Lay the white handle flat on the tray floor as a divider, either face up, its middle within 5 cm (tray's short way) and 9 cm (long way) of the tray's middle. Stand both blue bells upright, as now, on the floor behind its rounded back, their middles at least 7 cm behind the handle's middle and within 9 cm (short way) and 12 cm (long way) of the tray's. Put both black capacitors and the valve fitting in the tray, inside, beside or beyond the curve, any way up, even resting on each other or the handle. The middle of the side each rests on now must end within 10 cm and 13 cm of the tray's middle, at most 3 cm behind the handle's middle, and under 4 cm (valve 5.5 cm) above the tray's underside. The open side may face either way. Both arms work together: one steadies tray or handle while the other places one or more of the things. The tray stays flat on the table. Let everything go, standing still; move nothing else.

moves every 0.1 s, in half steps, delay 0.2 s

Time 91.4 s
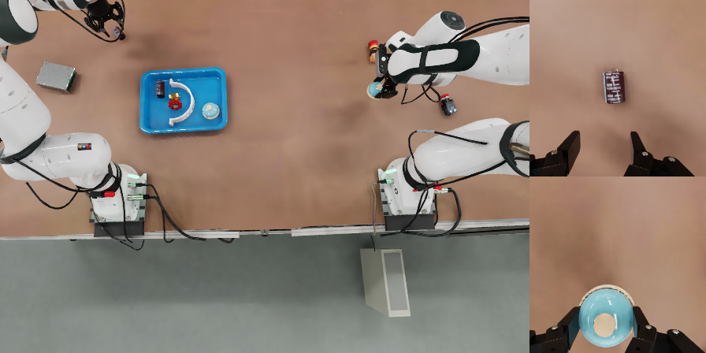C577 R601753388482598502505499600058e636608305 L355757457497600502583501556057e363623356

R292508531498524498490 L489502538496494494500
R290510533498524498490 L498500522496496492500
R289510535498524500490 L504498514496498492500
R291508537498522498490 L508494506496498492500
R293506541500520498490 L510490502496498492500
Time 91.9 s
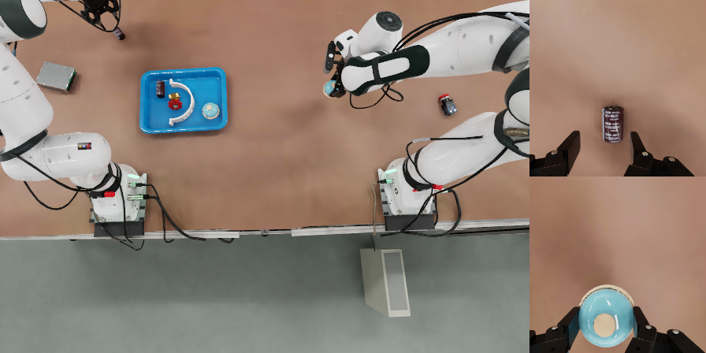C577 R560753389482598504517499599058e623609318 L349760467497600502580502561057e361630364

R293504543502520498490 L512486498496498492500
R293502543500520496490 L512486498496498492500
R293502543500520496490 L512486496496498492500
R293498547500522494490 L512486496496500492500
R295498555502522494490 L512486498498500494500
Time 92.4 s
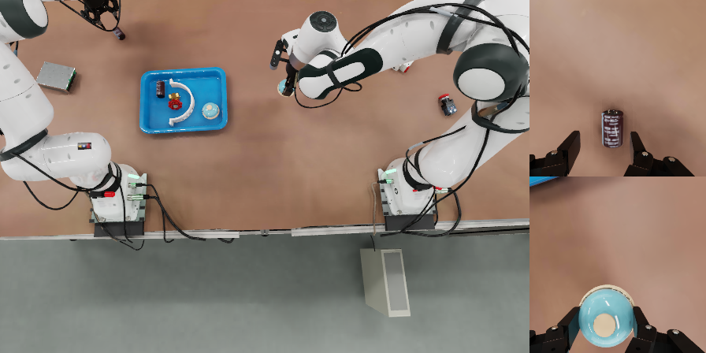C577 R518754391481598504528501596058e605617334 L349761467497600501579502561057e360631365

R297496559504522494490 L512490498
R299498563506520494490 L510492498
R301500567506520492490 L508496496
R323504567508518492490 L502496496
R343506570508516494490 L500496496
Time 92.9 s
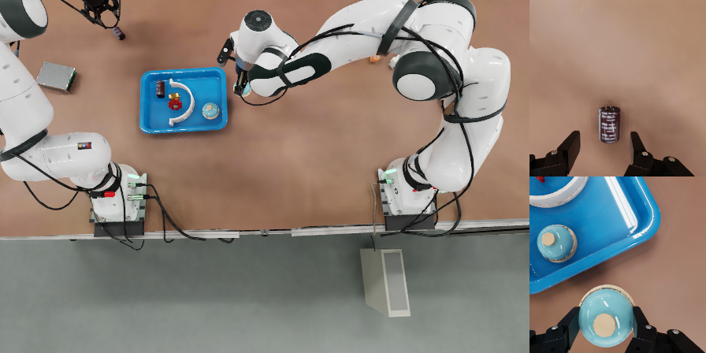C577 R477755392482598503538504593058e583633343 L350759467499600500579501562057e360631365

R379510570510512494490e424642531 L500496496
R411510571510510494490e442632527 L500496496
R445508569510510496490 L502496496
R467502566508510496490 L500496496
R487494560510510496490 L500496496
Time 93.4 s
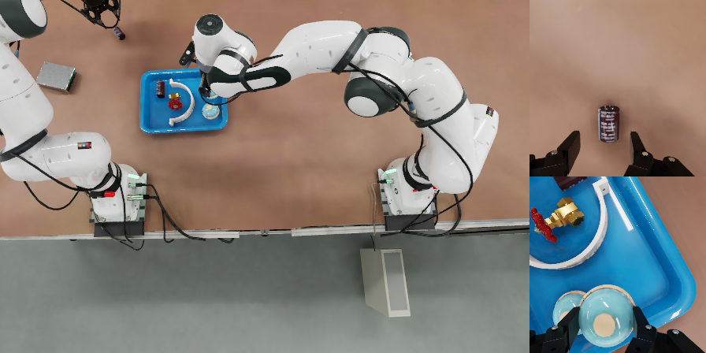C577 R450761394483599503541504591058e566657346 L350759467500600500579500561057e360631365

R499486554510510496490 L500496496
R507476550510510496490 L500498496
R513472548508510496490 L500500494
R517468548508508494490 L500500494
R519468548508508494490 L500502494
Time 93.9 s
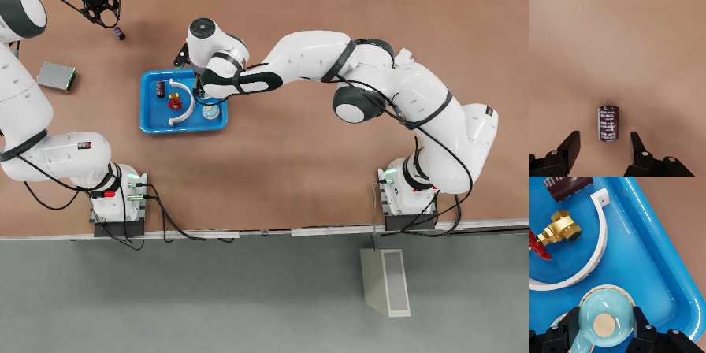C577 R445765396483598504541504591058e563667347 L350759468500600500579500561057e360631365

R519470546508508494490 L500500496
R519472546508508496490
R517476542508508496490
R516484530504506498490
R512490514
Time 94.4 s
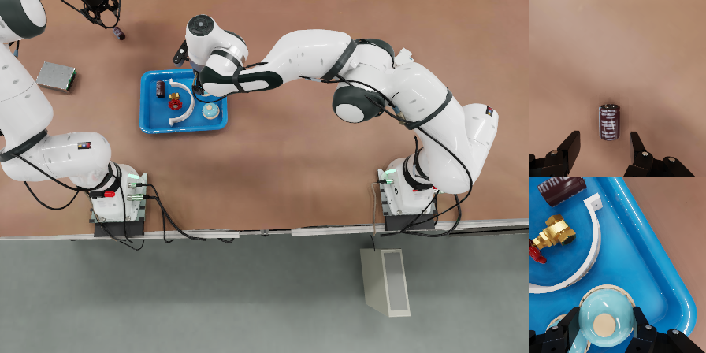C577 R445763399484598506543501590058e563667347 L350759467500600500579500561057e360631365

R506494502
R504496494
R502496492
R502496494
R504498496
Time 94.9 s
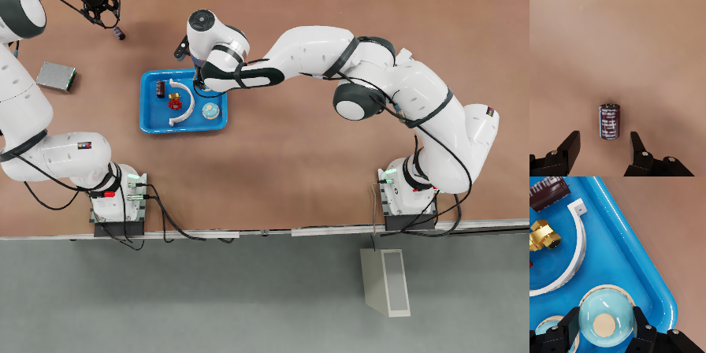C577 R447761402485598508545500589058e563667348 L350759467500600500579500561057e360631364

R504500498
R506502498
R506502498
R504502498
hold
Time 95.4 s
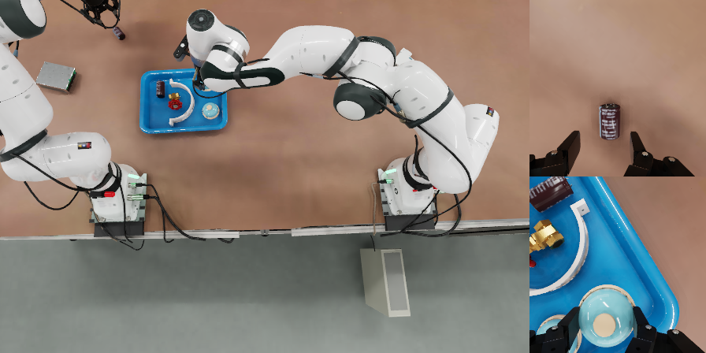C577 R447761402485599508545500589058e563667348 L350759467500600500579500561057e360631364

hold
hold
R498500504
R498500504
R498500504
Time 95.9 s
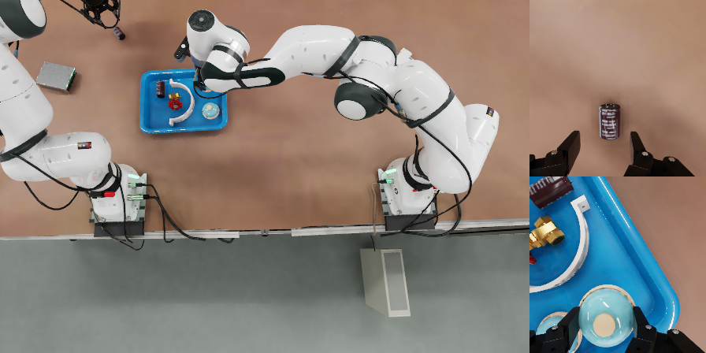C577 R447761401485599508545500589058e564666348 L350759467500600500579500561057e360631364

R498500504
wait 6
R498514500 L502514500
R496524500 L502528498500502500500
R496544500 L502552498
R494560500 L502574500
R492564502 L500578504
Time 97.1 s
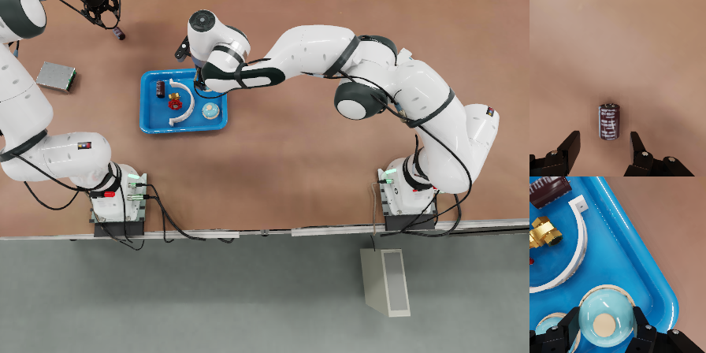C577 R448762402485599508545500589058e564666348 L350760467500600500579500561057e360631365

R490560502 L498576508
R490546502 L498562510
R488534504 L496548512
R486522504 L496534514
R486516506 L496526514
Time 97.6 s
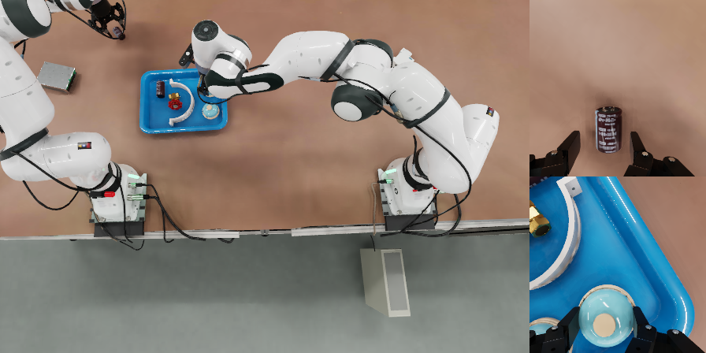C577 R448771401485599507545500589058e563670349 L351770465500600500579500561057e360634368

R486512506 L496520516
R486510506 L498516516
R486508506 L498516516
R486508506 L498516516
R486508506 L496516516
R486508506 L496514516
R486508506502498500518 L496512514500502500460
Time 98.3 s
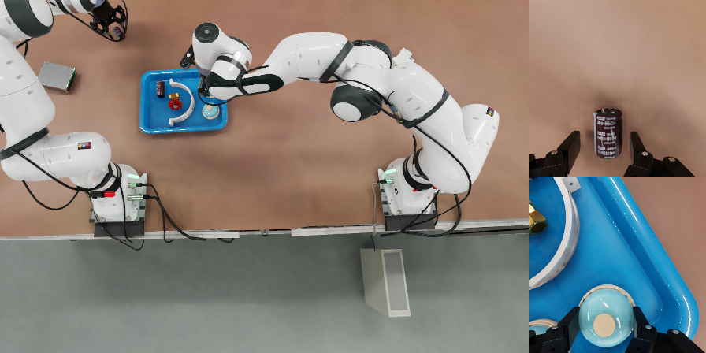C577 R449773401485599507545500589058e562671349 L351773465500600500579500561057e360636369

R486506504502498500518 L498508510500502500460
R490488502502498500518 L498502504500502500460
R496472500502498498513 L498498500500502500460
R502442496 L498482496498502500469
R508420492500498498500 L498468494498500500469
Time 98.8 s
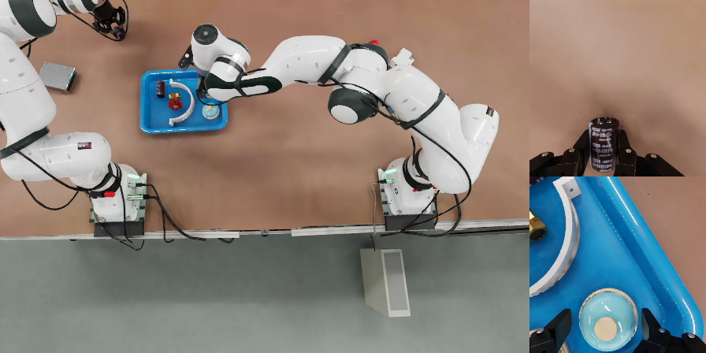C577 R446774402484598508545500589076e562673349 L351775467500600500580500560032e359638371

R513414460502486504500 L500436492498500500469
R517414430504476508500 L502406486
R520436374506458518500 L515390458
R524454330508444526500 L531386428496498500490
R535478306508436530481 L558402377496494500490
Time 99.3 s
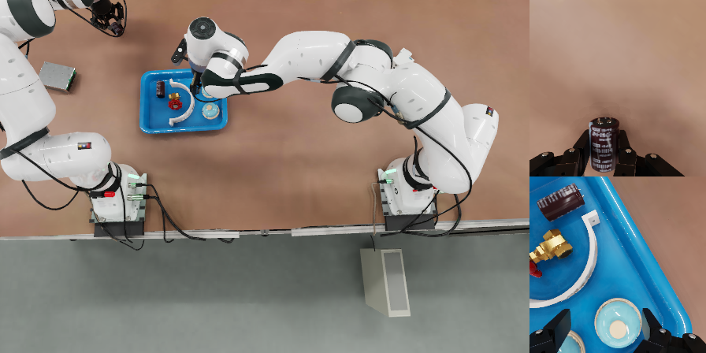C577 R441762399477597511539499592077e563667347 L350769469500600501580500560032e360636369

R547492301506434532481 L580422331496490500490
R554504329502444526482 L597446297496486498490
R556512361502454520500 L601460283500484498490
R551522413502470512500 L601470277502482498490
R545532447502482506500 L599476277502482498490
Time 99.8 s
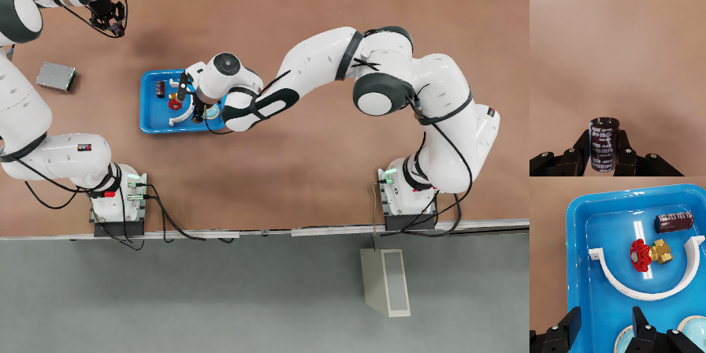C577 R437760368454589502505500600058e568651344 L361757453499600499579501561032e364623356

R538534473500490502500 L597478279502480498490
R530534482500494500500 L595480283502480498490
R522530490 L591482287504480500490
R520524494 L587484291504482500490
R518516498 L577490305504482500490
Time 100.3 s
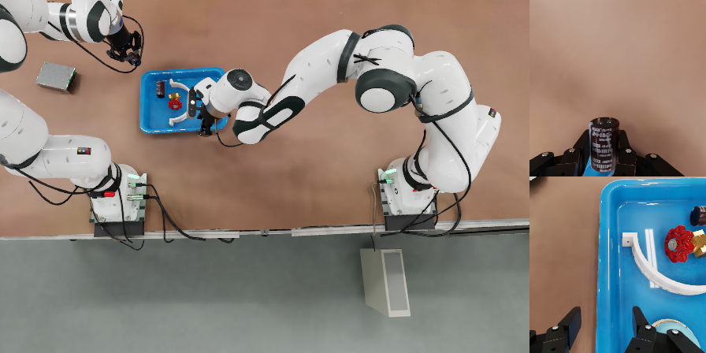C577 R441767359450587498496500600058e569651345 L380756420500600498574502567032e370611334

R516508504 L567496321506484500490
R514502502 L546504355506486502490
R512498502 L530510382506488502490
R510496500 L511514414506490502490
R510496500 L503516436504490500490
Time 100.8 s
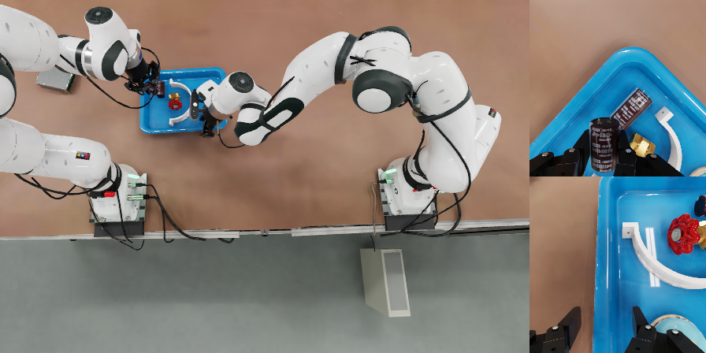C577 R441771360451587498496500600058e568653346 L397757391500600498570502571032e373606314

R510496498 L495514456504492500490
R510496498 L490512466504492500490
R510496498500496500460 L490508472504492502490
R512498496500498500460 L492506474502492502490
R510498494498498500460 L492504476502492502490
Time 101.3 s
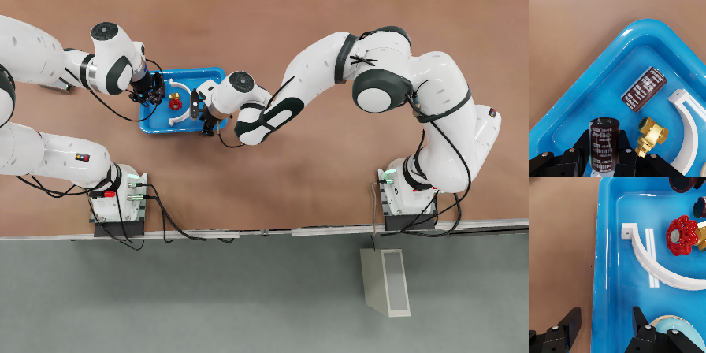C577 R441771360450587499495499600057e568653346 L399760384500600499569501572032e374606311

R510498492498498500460 L490504476502492502490
R508498496498500500475 L490504478502494500490
R506500498500500500478 L490504478502494500490
R506502496500502500479 L490502480502494500490
R504502496500502498478 L492498486
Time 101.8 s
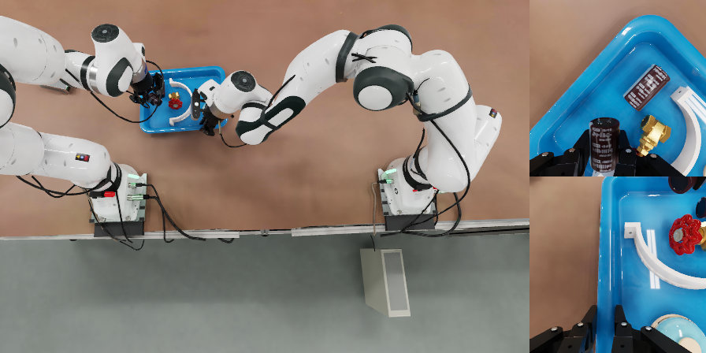C577 R442771360450587498494499600021e569653347 L399760383500600499568501573032e374606311

R504502496 L494492492
R504502496 L494490498
R504502496 L496490502
R504502496 L496492502
R504502496 L498496500
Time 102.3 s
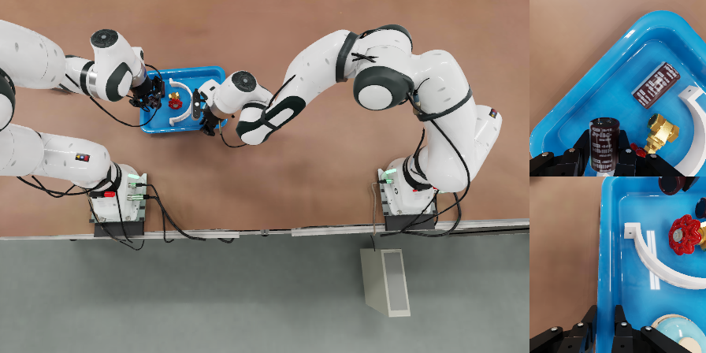C577 R442771360449586498494499600021e569653347 L399761381500600500567500575032e374606310

R504502496
R504502496
R504502496
R504502496
R504502498
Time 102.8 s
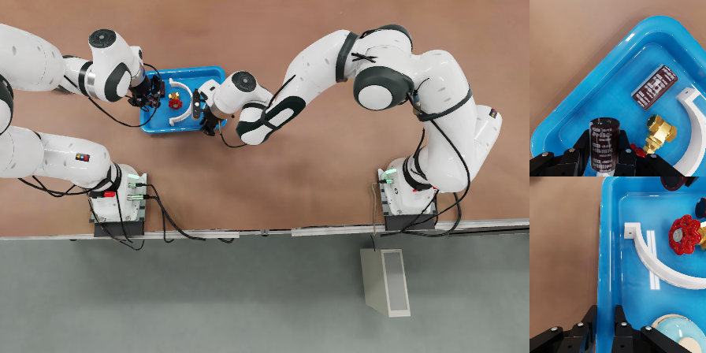C577 R442771360450586498494499600021e569653347 L398760381500600501567499575032e374606308

R504502500
R504502500
R504502502
R504502502
R504502502 L504512504
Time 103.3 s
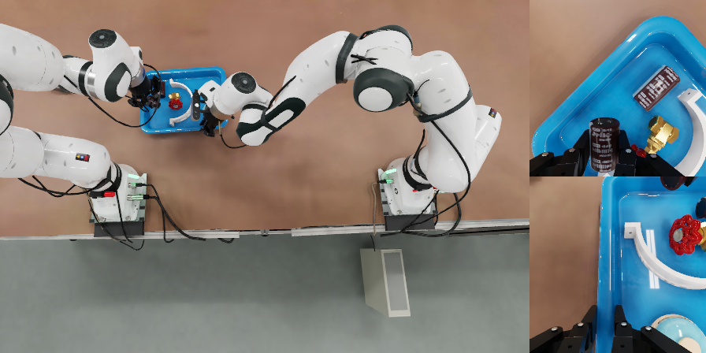C577 R442771359450587498494499600021e569652346 L398760380500600500566500575032e374606308

R504502502 L506522504
R502502502 L506542504
R502502502 L506564504
L504572504
L504576502
L506566500
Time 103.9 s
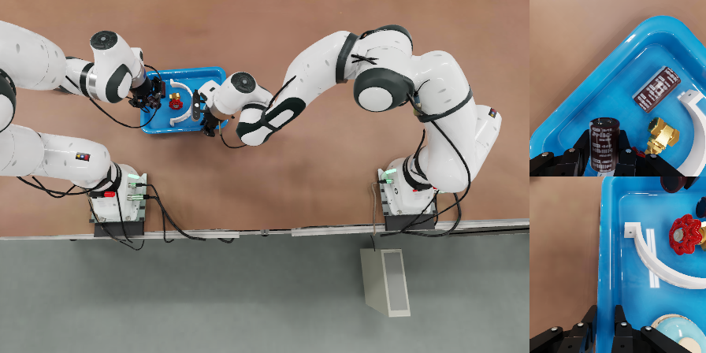C577 R443771359450587498494499600021e569652346 L398762381500600501567500575032e374606311

L508554504
L512540506
L512532510
L512524510
L510522510
